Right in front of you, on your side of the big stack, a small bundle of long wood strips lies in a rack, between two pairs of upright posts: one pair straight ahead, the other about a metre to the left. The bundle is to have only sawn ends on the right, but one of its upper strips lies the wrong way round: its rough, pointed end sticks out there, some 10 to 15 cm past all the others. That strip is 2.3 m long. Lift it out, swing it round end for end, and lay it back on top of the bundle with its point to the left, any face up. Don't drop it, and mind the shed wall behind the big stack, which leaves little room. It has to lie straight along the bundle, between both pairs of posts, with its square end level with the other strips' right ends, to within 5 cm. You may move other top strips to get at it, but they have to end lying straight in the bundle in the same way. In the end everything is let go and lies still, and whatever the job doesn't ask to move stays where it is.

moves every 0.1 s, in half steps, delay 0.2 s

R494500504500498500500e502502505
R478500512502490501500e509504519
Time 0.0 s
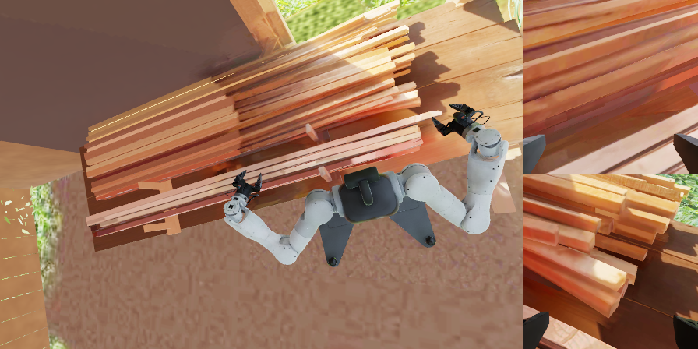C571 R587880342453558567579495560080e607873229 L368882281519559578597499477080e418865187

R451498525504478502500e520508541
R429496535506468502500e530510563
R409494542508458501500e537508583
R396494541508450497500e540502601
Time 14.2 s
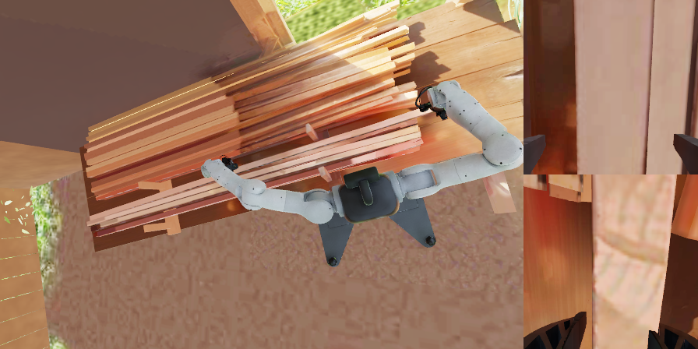C571 R589901351511599502474501597032e617809285 L327917286506600502525500403080e390822252

hold
hold
hold
L499502497497500501460
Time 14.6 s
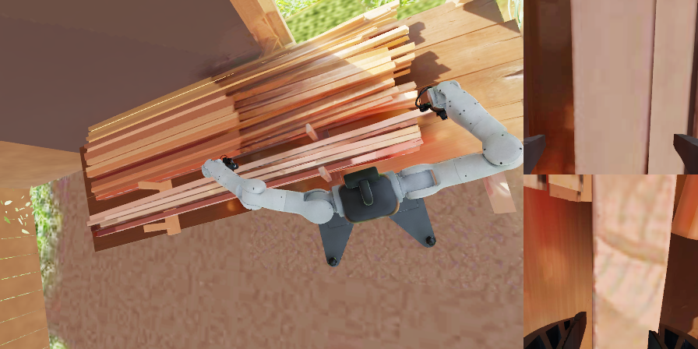C571 R589901351511599503474500597032e617809285 L327917287505600502525501403080e390822252

L499502497497500501460
L500500500500500500460
L500500500500500500460
L500500500500500500465
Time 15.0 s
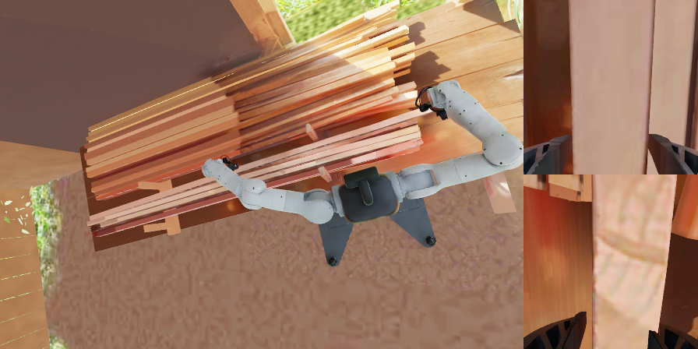C571 R589901351511599503474500597032e617809285 L327917287505600501525500403035e390822252

L500500500500500500470
L500500500500500500470
L500500500500500500470
hold
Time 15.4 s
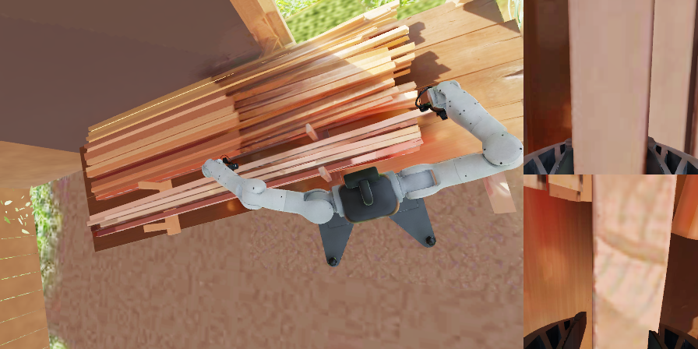C571 R589901351511599503474500597032e617809285 L327917287505600501525500403031e390822252

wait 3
R500500500500502500540
R500500500500502500540
R499502497500500500540
R498504495500500500523
R498504495499500502508
R497504497
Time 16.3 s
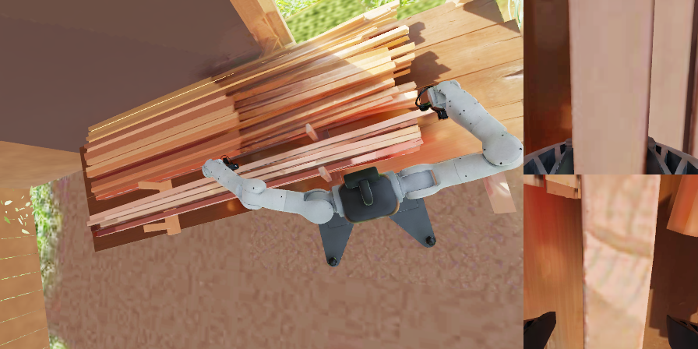C571 R589900352512599504474500597077e617809285 L327917286505600501525499403031e390822252

R497506497
R497506497
R496506494
R496506494
R496506494
R498506495
R498506495
R498506495
R498506495
R497504497
R495504496
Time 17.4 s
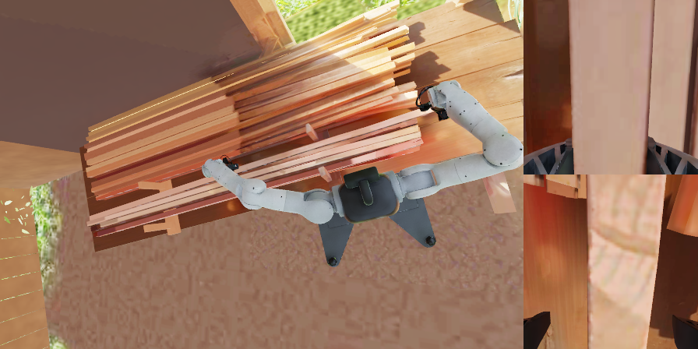C571 R590900352512599504474500597078e617809285 L327917286505600501525500403031e390822252

R497504497
R497504497
R497504497
R497504497
R497504497
R495504496
R522506509501502498500e499500502
R591512536506502490500e498494499
R684512558512504477500e495488496
R750498551511506468500e495484491
R770478522508504464500e494482489
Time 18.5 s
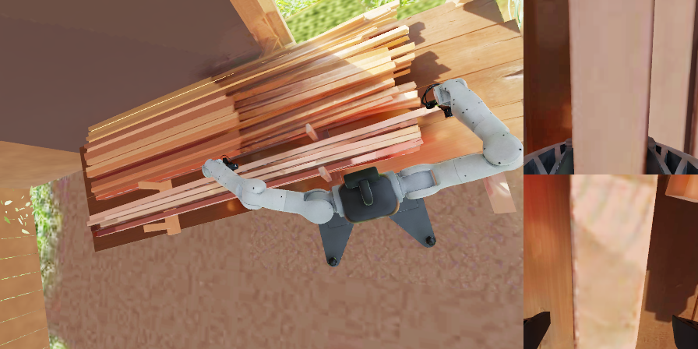C571 R608903359519598508474497596078e616808284 L327917287505600501525500403031e390822252

R742466493503504467500e494484489
R661468483500504478500e496488494
R567482489499502491500e497494497
R515496495
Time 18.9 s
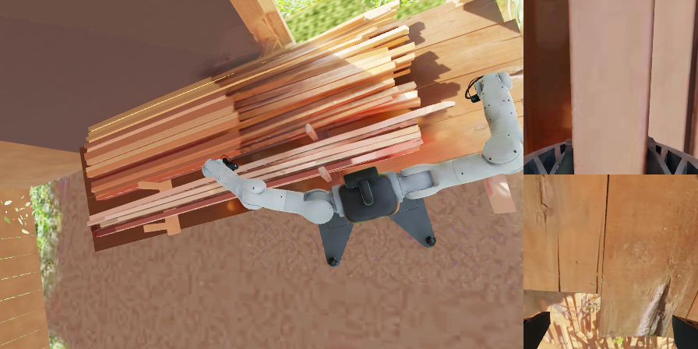C571 R653898360540591511474500597078e615805283 L327917287505600501525500403031e390822252

hold
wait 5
L500494500e501498498
L500480500e501488492
L503460499e502476484
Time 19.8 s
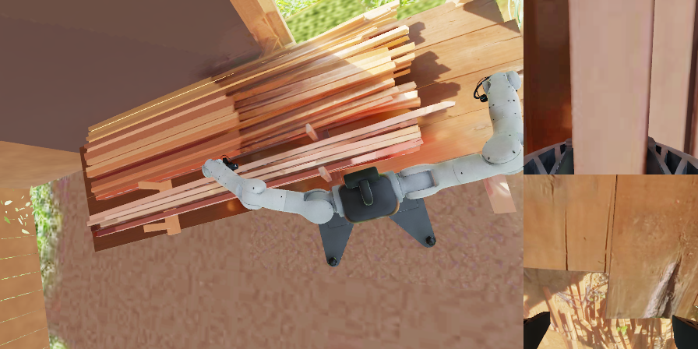C571 R655897360541591511475500597078e615804283 L327916287505600501525500403031e390821252

L504444495499500502490e506464474
L505430493498500504490e508458464
L506420490e509456458
L510416487501502503490e512456451
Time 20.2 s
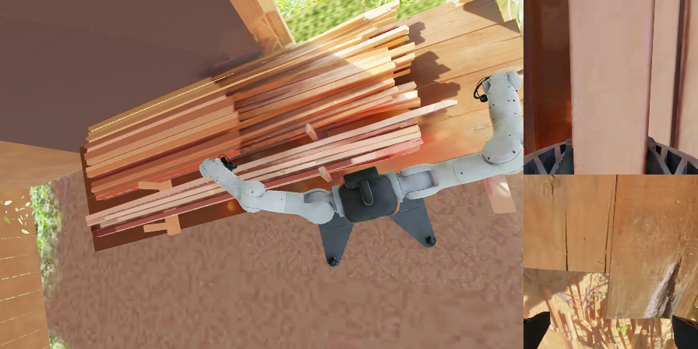C571 R655897360541591511475500597078e615804283 L328906285504600499525498403031e391816247

L512418481503502503490e512460444
L513422479e512466444
L513432479503500503490e513474449
L512446481e512482455
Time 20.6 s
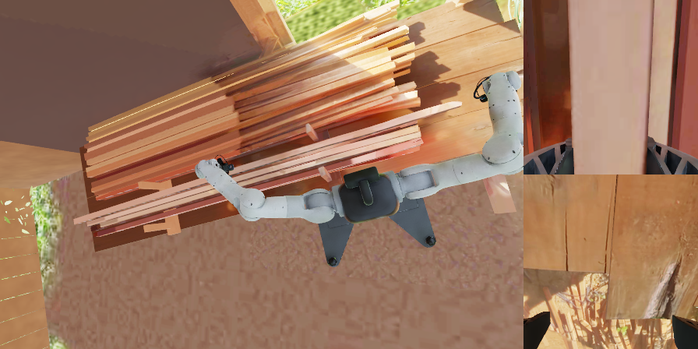C571 R655897359541591511475500597078e615805283 L330890281502600499525499403031e393809238

L511458483e508488464
L508474492501500503490e505494478
L503490497e502496490
hold
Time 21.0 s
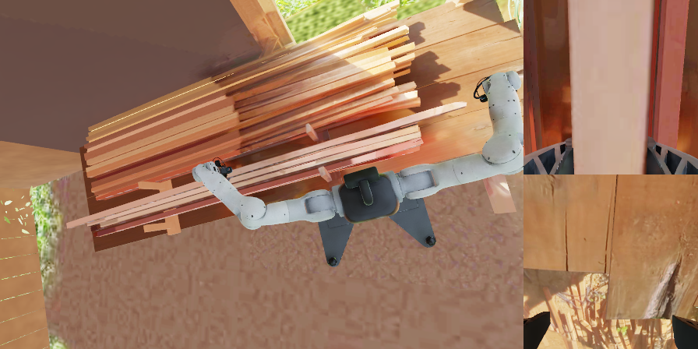C571 R655897359541591511475500597078e615805283 L332882278500600500525500403031e395806231

hold
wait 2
L500496504e500500500
L497488512508498501490e502498496
L491476522516498502490e505496489
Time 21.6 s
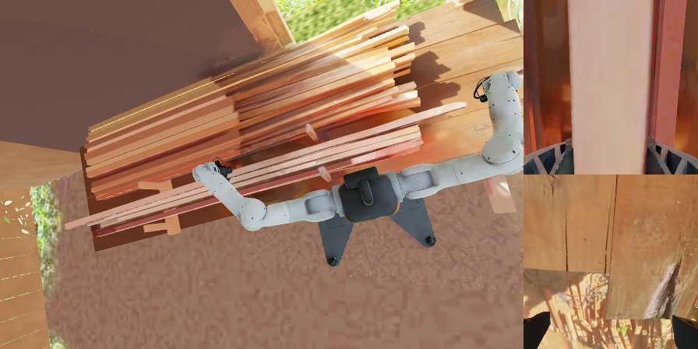C571 R655897359541591511475500597078e615805283 L332881278500600500525500403031e396806230

L485462531524496506490e506494481
L479446539531496509490e509494473
L477430545539494510490e510492465
L475414548545494512490e513494458
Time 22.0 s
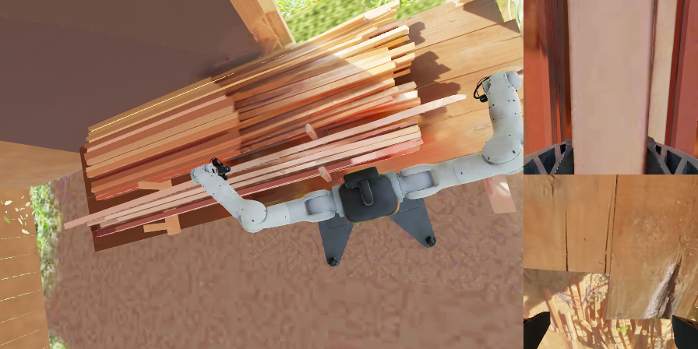C571 R655897359541591511475500597078e615805283 L329875284496599515527516405031e397805227

L474398547551492513490e516496452
L471380544557492513490e517500449
L470364535561492515490e517504444
L470350524565490516490e518510440
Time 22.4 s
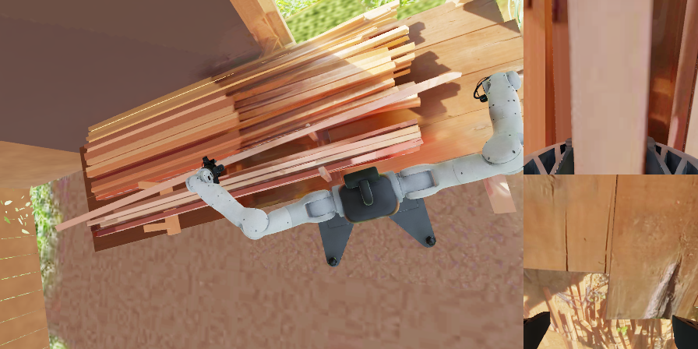C571 R655897359541591511475500597078e615805283 L324856293487587547529549418031e399805218

L471334512569490516490e519516439
L474326495574490516490e519524439
L476318475576490516490e519530439
L479318452576488515490e520536441
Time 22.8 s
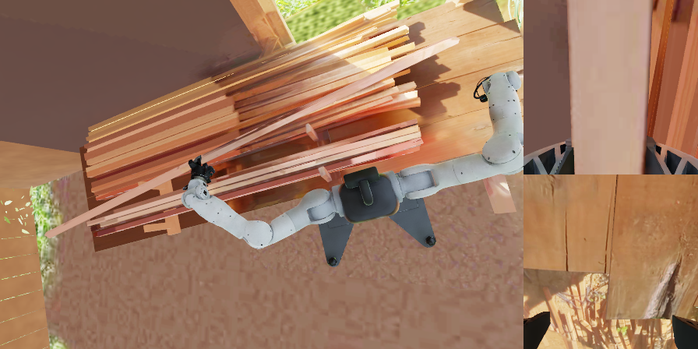C571 R655897359541591511475500597078e615805283 L318825296474555580526583451031e403808207

L483318432576488515490e519544445
L488328410576488515490e516550450
L492336390576490515490e517554455
L493352376575490512490e514558460
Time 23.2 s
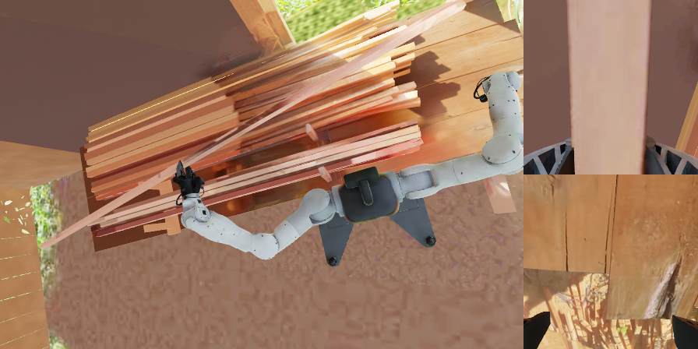C571 R655897359541591511475500597078e615805283 L313790283463506593518598501031e407816196

L498370365573490511490e511562468
L500390355572490510490e512562472
L504410352568490509490e509562478
L507432360563492509490e506560485
